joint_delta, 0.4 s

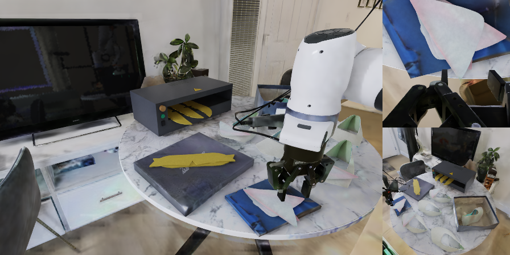R joints -6 15 34 -158 -44 167 -78, 274 216 84, -3 -2 -100, -53 -85 3, 56. Camera 144 627 445, 69 -56 -45, -64 -77 -2

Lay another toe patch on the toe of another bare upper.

R503489506486467521470501
